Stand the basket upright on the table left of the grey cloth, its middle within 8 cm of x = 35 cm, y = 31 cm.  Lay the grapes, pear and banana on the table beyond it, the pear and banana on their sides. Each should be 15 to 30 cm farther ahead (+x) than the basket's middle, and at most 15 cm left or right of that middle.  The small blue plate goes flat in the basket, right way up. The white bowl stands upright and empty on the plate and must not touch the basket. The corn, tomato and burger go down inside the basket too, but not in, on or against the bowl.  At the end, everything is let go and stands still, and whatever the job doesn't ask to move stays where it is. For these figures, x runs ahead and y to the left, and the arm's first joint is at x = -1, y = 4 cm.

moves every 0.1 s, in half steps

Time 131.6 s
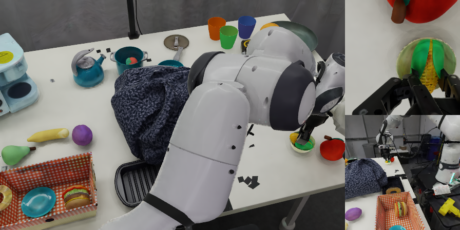C548 R603731429494600503457500410031e532602360

R498500496
R498500496
R498500496
R498500496
R498500496
R498500496
R498500496
R498500496
R498500496
R498500496
R498500496
R498482496
R498462496
R492438496
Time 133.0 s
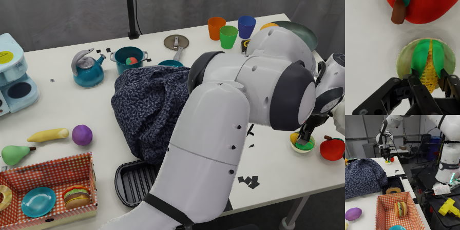C548 R604730429494600503458500409031e532602359

R484414493
R457408486496496502490
R431414476494492504490
R408430467492488506490
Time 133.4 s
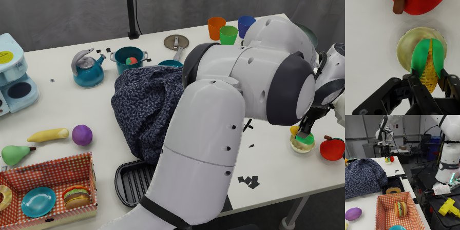C548 R600721429494600505459502409031e529595357

R398444460490488505490
R396452454490486503490
R399454452490488503490
R402454454490488501490
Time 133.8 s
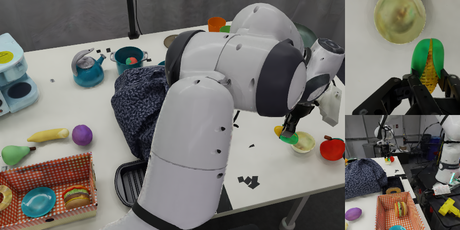C548 R585717426490600501464497407031e522587353

R406454457492488502490
R410454459492488500490
R412454459494490500490
R412454461494490498490
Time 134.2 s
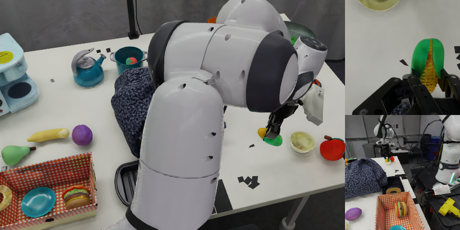C548 R571714421488599497471494404031e516580349

R412454461494492498490
R414454463494492498490
R414454463494494498490
R416456463494494498490
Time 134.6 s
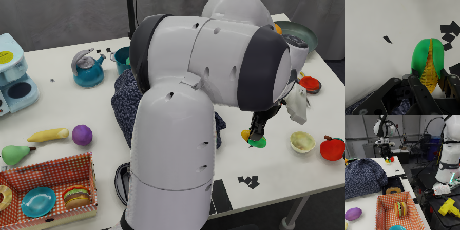C548 R558711417486599494477491403031e511574343

R416456465494494498490
R416456467494494498490
R416456467494494498490
R414454467496494498490
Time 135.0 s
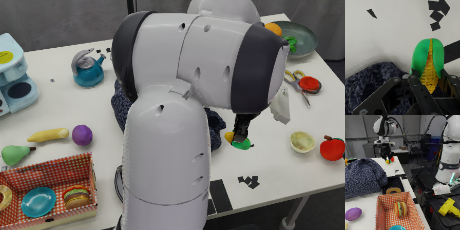C548 R544708412485599491483489402031e507569337

R414454467496494498490
R414454467496494498490
R416454469494494498490
R416454469494494498490
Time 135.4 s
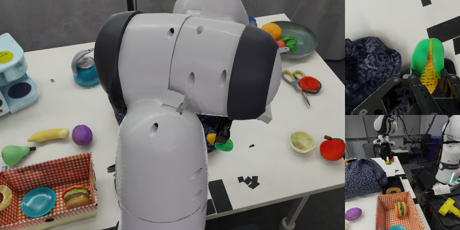C548 R531704408485598489489487401031e504565331

R416454467494494500490
R416454465494494500490
R416454463492494500490
R418454463492494498490
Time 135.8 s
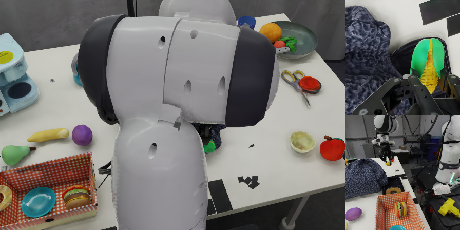C548 R517702405483598487494486401031e501562325

R418454465492494498490
R418456465492494498490
R418458465492494498490
R420460465492494498490
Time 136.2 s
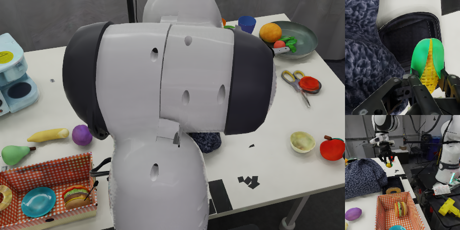C548 R503699400483597484500483401031e499560319

R420462465492494498490
R420464467492494498490
R418464467492494498490
R418466467492494498490
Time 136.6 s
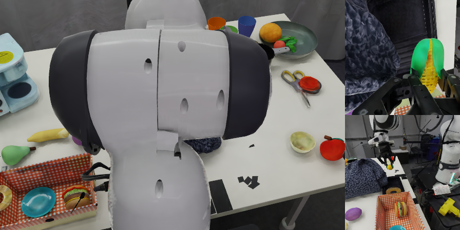C548 R490697396483597480506481402031e497559316

R416468469492494498490
R414472469492496498490
R413474471492496498490
R411474471492496500490
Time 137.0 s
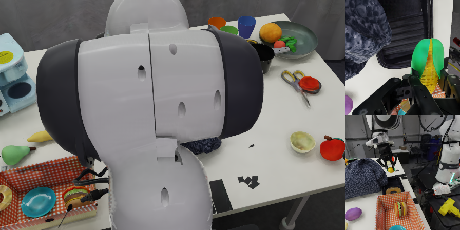C548 R477696392485596477513478403031e495558314

R411474471492496500490
R409474471492498500490
R409474473492498500490
R409474473492498500490
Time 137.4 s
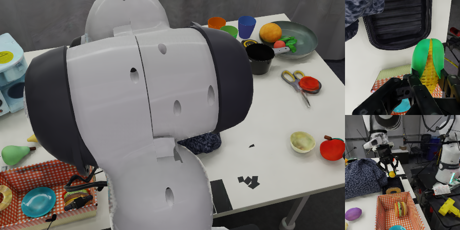C548 R463696387485595473518476404031e493558313

R409474473492496500490
R409476475492496500490
R409476479492496498490
R407478481492496498490
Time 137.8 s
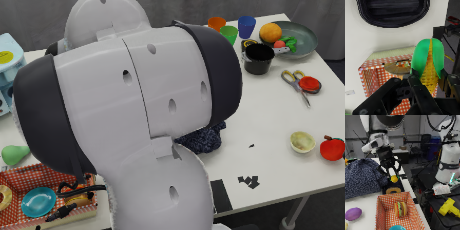C548 R450695382486595471523475406031e490558313

R405480483490496497490
R403486485490496499490
R403490487488496499490
R403496487488496497490
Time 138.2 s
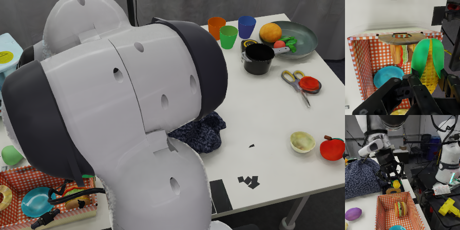C548 R437695377486594468528473408031e487559314

R403498487488496497490
R401500486488496497490
R403500487490496497490
R426496494490498495490
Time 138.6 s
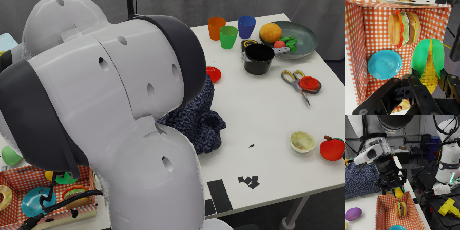C548 R424697374488593465533471410031e483561318

R434496496490500495490
R440496499492500496490
R444496499492500496490
R448496499492502496490
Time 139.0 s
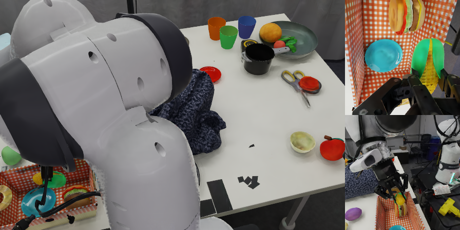C548 R417699372489592464536469412031e480562321

R452494499492502496490
R458492502492502496490
R464490502494502496490
R466490502494504496490
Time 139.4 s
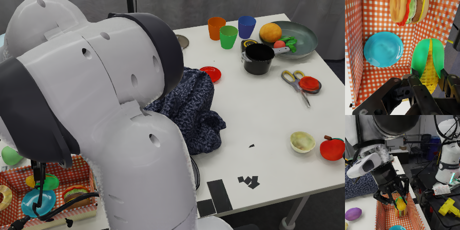C548 R413700371489592462537469413031e478563323

R472488504494504496490
R474488505494504496490
R472488504494504496490
R474488503494504496490
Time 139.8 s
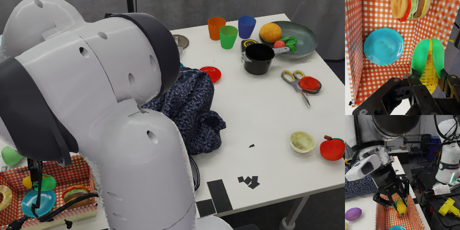C548 R411700370490592462538468413031e477564324

R476488503494504496490
R480486503494504496490
R484486505494504496490
R486484505494506496490
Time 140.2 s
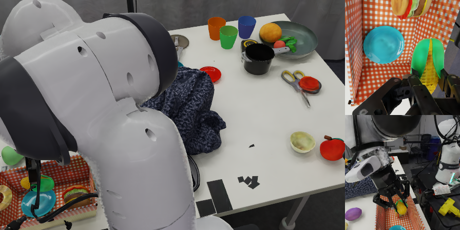C548 R410700370490592462538468413031e477564324

R486484505494506496490
R486484505494506496490
R488488505496504496490
R492492506
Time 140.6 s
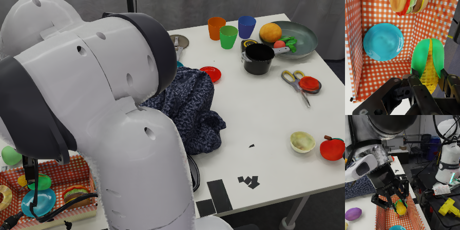C548 R408698371490591460536466413031e476565325

R498498504
hold
R506504502
R506502500
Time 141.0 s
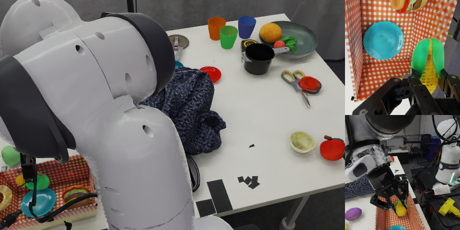C548 R407698371490591459535465413031e476565325

R506502502
R506500502
R506500502
hold
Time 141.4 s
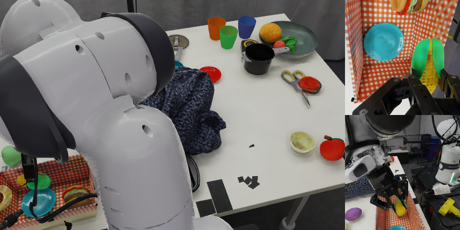C548 R408699371491591460535465413031e476565325

hold
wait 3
R498518494496500500490
R495538490490500497490
R493560486484500495490
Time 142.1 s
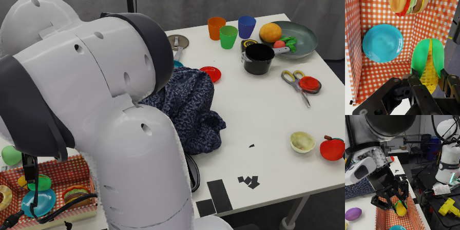C548 R408701370492590458535463414031e475566327

R489578485480502493490
R489582487484502495490
R489582489490502497490
R491578489
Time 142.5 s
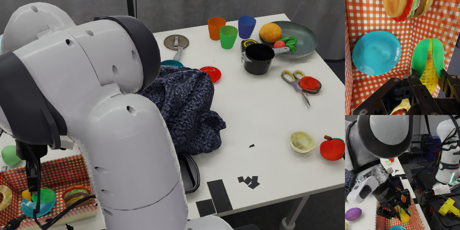C548 R409711367495587452533456417031e471571334

R490574491
R490568491
R490562493
R492554494
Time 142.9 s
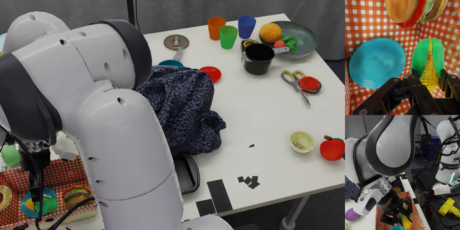C548 R409720365496587451532455417031e468575338

R492546496
R494538496
R494532496502500506490
R492524498502498506490
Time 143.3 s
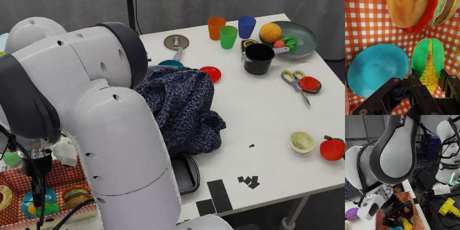C548 R409725364496587451531454417031e466577340

R492522498502498506490
R492524498502498506490
R492526498502498508490
R492526498502498508490
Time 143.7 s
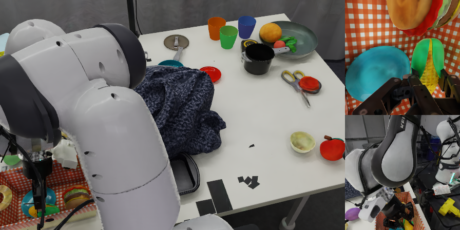C548 R409727363496587451532454417031e465578341

R492520500502498508490
R492516500502498508490
R490510501502500508490
R490508501502500508490
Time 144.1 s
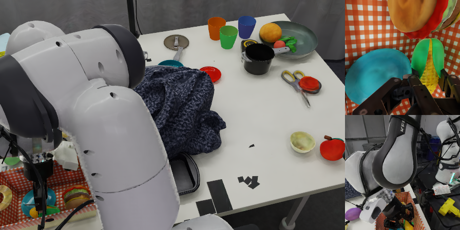C548 R409728363496587451532454417031e465579342

R490508501502500508490
R490508501502500508490
R492508500502500506514
R494506498500500504513
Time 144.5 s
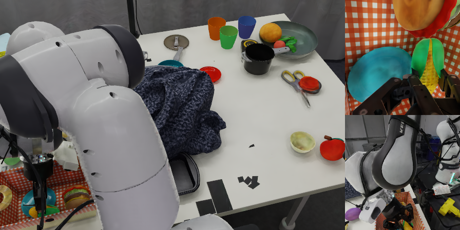C548 R408729364495587452533456417034e465579342

R496504496500500502513
R498500496500500502506
hold
hold
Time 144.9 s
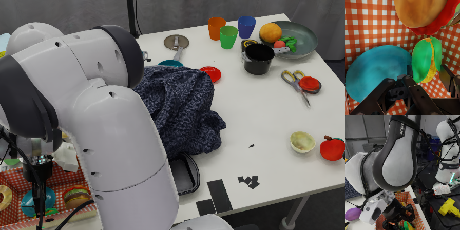C548 R408730363494587451533456417044e465580342

R504498500
R504498500
R504498500
R504496500
R502496500
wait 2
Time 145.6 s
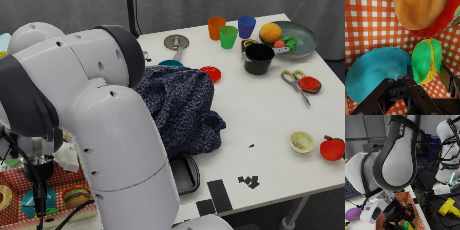C548 R408730363494587451533456417044e465580342

hold
hold
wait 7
R497472510
R495442520
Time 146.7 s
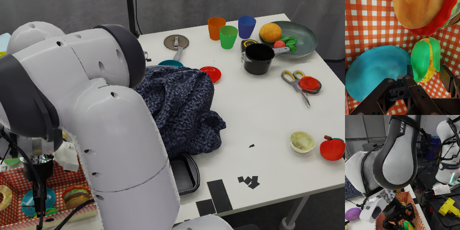C548 R408728364493587452534457416044e466578341

R494412528
R494394532
R494394530
R499402524
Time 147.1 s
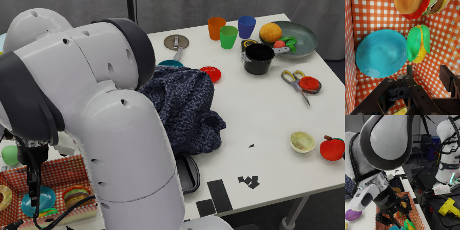C548 R406715368491588453535458416044e470573336

R519416519498504492500
R539424518501506490500
R567444520503510488505
R589458521507512486505
